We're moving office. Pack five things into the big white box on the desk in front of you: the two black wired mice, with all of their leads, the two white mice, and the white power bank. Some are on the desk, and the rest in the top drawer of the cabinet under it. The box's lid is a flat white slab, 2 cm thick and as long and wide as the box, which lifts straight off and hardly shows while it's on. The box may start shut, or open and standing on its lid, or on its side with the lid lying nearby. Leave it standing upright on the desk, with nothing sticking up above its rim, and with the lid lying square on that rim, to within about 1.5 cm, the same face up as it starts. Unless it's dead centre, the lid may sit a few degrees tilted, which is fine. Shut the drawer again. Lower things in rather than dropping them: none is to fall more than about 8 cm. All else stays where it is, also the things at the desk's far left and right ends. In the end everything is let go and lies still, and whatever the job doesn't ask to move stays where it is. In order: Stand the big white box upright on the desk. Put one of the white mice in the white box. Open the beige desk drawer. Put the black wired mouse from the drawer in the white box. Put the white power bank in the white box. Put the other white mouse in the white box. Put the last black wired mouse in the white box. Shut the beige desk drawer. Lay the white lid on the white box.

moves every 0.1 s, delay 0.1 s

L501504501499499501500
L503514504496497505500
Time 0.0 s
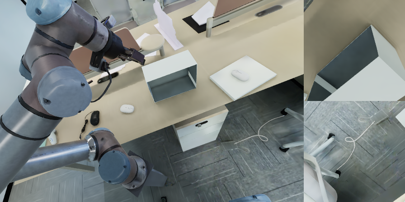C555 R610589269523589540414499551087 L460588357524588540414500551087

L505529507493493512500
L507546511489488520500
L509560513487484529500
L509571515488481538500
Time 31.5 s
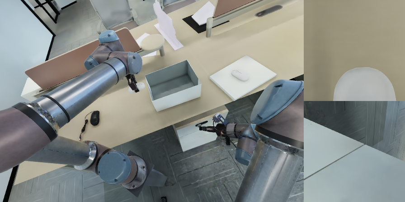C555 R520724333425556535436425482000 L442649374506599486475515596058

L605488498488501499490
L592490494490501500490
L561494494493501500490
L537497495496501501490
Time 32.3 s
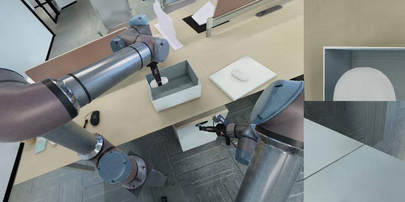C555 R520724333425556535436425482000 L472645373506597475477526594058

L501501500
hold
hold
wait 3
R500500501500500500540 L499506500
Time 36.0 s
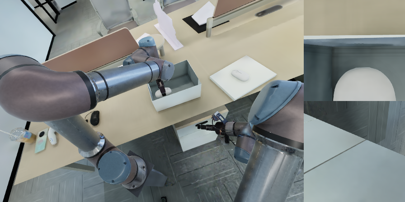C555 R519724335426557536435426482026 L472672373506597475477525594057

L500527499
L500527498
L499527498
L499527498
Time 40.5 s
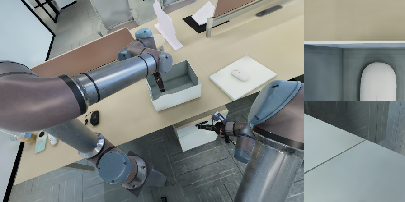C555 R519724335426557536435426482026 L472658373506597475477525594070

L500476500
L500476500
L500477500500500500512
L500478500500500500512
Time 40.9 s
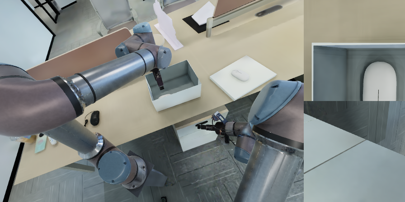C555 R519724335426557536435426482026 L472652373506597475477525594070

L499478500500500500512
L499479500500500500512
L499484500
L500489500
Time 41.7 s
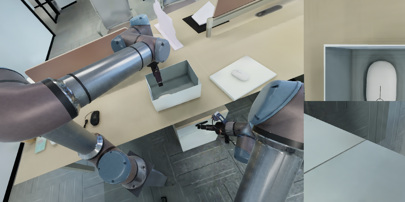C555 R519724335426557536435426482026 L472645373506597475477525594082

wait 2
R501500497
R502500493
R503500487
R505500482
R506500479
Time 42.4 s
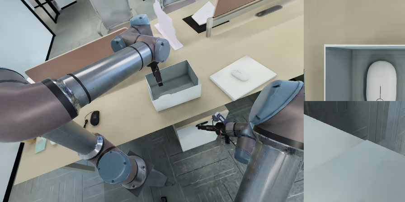C555 R520724333426556536435426482026 L472645373506597475477525594082

R506500478
R506500477
R506500477
R506500476
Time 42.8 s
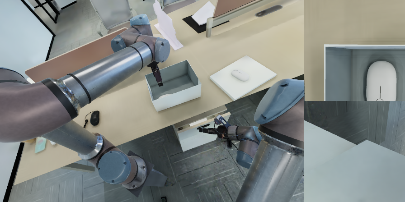C555 R521724328426556536435426482026 L472645373506597475477525594082

R506500477
R506500476
R506500476
R506500476
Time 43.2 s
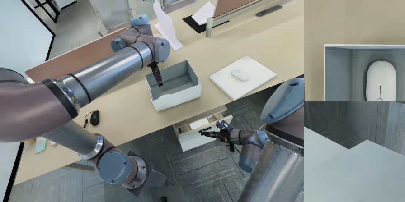C555 R523724323426556536435426482026 L472645373506597476477525594082

R506500476
R506500476
R506500476
R506500476
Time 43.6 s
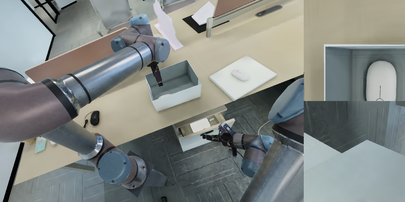C555 R524724317426556536435426482026 L472645373506597476477525594082

R506500476
R506500476
R506500476
R506500475
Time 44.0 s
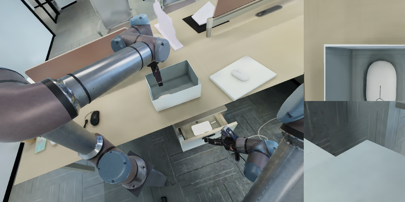C555 R526724312426556536435426482026 L472645373506597476477525594082

R505500476
R505500476
R505500476
R505499475
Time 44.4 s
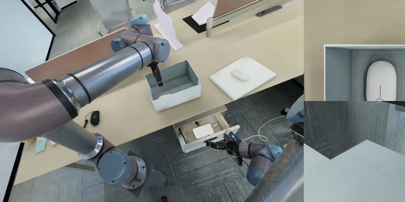C555 R528724306426557536435426482026 L472645373506597476477525594082

R505499475
R505499474
R505499476
R505499476
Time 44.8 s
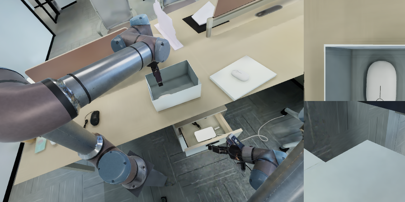C555 R529724301426557536435426482026 L472645373506597476477525594082

R505499476
R505499476
R505499477
R504499476
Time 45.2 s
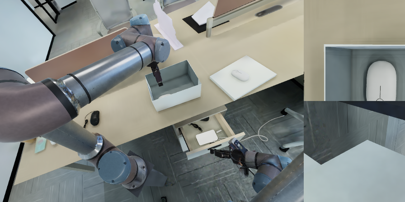C555 R531724295426557536435426482026 L472645373506597476477525594082

R504499476
R505499476
R504499476
R504499476
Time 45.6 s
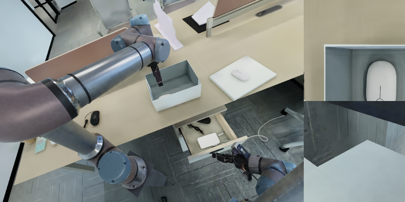C555 R533724290426557536435426482026 L472645373506597476477525594082

R504499476
R504499475
R504499476
R504499476
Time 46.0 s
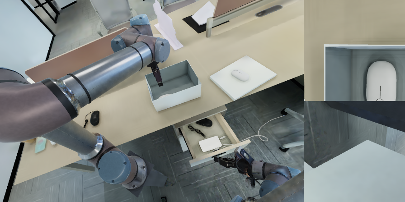C555 R534724284426557536435426482026 L472645373506597476477525594082

R504499475
R504499475
R504499476
R504499476
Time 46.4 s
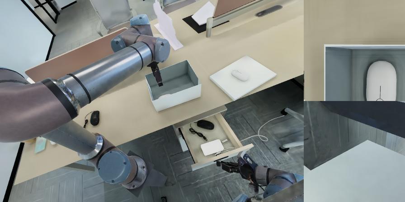C555 R536724279426557536435427482026 L472645373506597476477525594082

R503499476
R504499476
R504499476
R504499475
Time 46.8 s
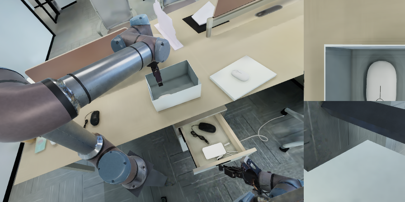C555 R537724273426557536435427482026 L472645373506597476477525594082

R503499476
R503499476
R503499476
R503499475
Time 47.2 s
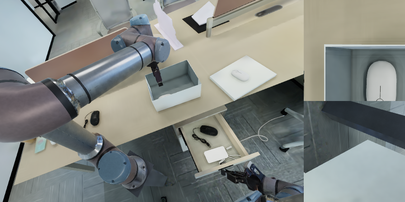C555 R539724268426557536435427482026 L472645373506597476477525594082

R503499476
R503499475
R503499475
R503499475
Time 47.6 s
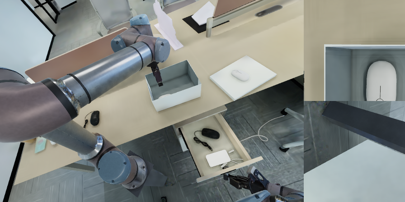C555 R541724263426557536434427482026 L472645373506597476477525594082

R503499476
R503499476
R503499476
R502499477
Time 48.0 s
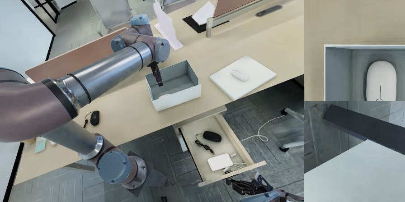C555 R542724257426557536434427482026 L472645373506597476477525594082

R502499478
R500499484499499501526
R499499488499499501526
R498499493499499501526
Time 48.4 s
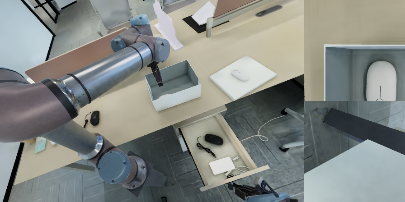C555 R543724253426557536434427482026 L472645373506597476477525594082

R497499495500499501526
R499499498500500500518
R498499499
hold
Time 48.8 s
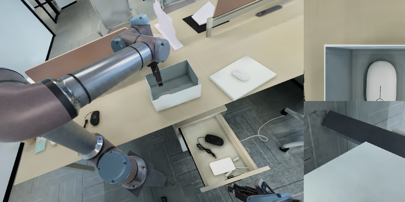C555 R543724252426557536435426482052 L472645373506597476477525594082

hold
hold
hold
hold
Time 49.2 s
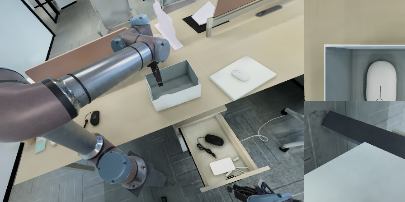C555 R542724252426557535435426482052 L472645373506597476477525594082

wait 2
R505497498
R509494496
R513490495
R516487494
R514484496
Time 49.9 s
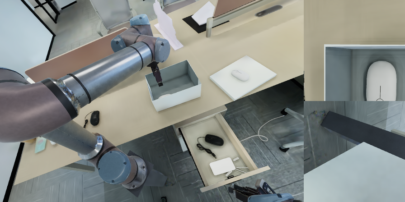C555 R544722251426557535435426482052 L472645373506597476477525594082

R511482498
R507480500500500500516
R504478502500500500516
R502477503500500500516
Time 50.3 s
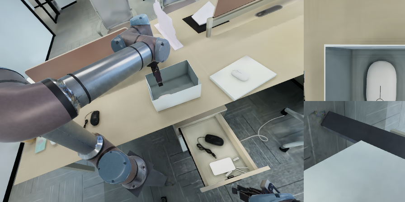C555 R547718250426557535435426482052 L472645373506597476477525594082

R499476504500500500515
R499476505
R499478505
R499478505500500500508
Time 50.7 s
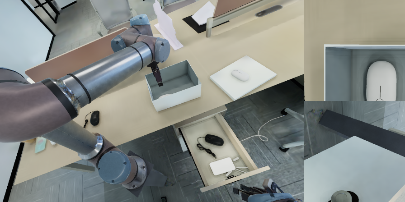C555 R546712251426557535435426482068 L472645373506597476477525594082

R498477505500500500508
R498477505500500500508
R498477505500500500508
R498477505500500500512
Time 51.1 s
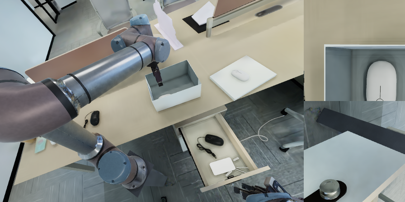C555 R546707253426557536435426482076 L472645373506597476477525594082

R499477505500500500512
R499477505500500500512
R500476505500500500512
R500476505
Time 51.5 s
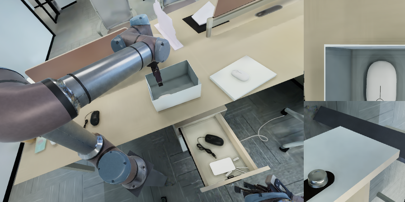C555 R545701254425556536435426482087 L472645373506597476477525594082

R500478504
R500484503
R500489502
R501494501
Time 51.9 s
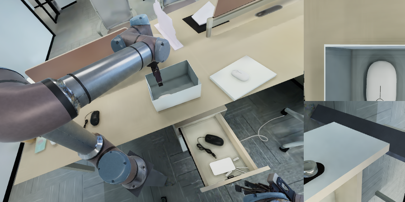C555 R545696255425556536436426483087 L472645373506597476477525594082

R501497501
hold
hold
hold
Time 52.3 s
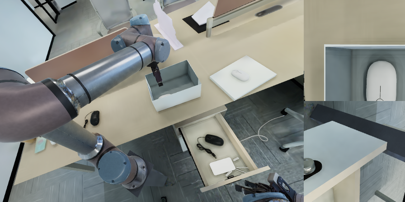C555 R545696255425556536436426482087 L472645373506597476477525594082

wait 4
R501501499500499499500
R503503498500495496500
R507506497499490492500
R513509497498484488500
R519511500498477483500
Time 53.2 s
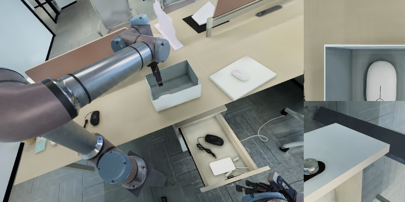C555 R546696254426560531433428479087 L472645373506597476477525594082

R525511507498472478500
R529509517500467474500
R530504529502464470500
R527497544504462468500
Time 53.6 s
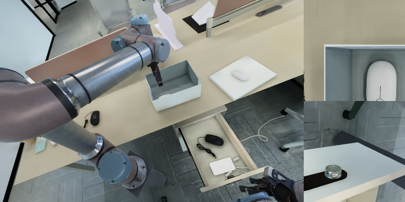C555 R553699256433573513428441463087 L472645373506597476477525594082

R521489559508460467500
R511481572511460468500
R498473582514461469500
R484466587516463471500
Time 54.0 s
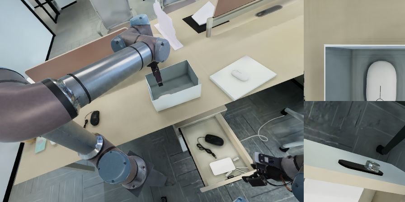C555 R558697270454589499432464436087 L472645373506597476477525594082

R471460588518466474500
R462458582518469478500
R457459573517473482500
R458463559515478486500
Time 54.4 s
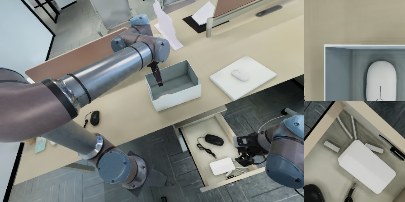C555 R552688290474596502448487416087 L472645373506597476477525594082

R466471543511484491500
R476481528508490494500
R486488516504494497500
R493494508502497498500
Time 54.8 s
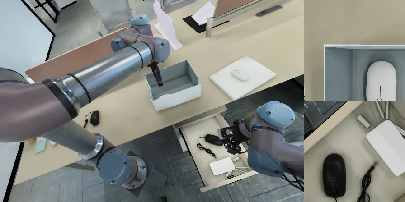C555 R544681300480598508458499409087 L472645373506597476477525594082

R497497504
R499499502
R500499501
hold
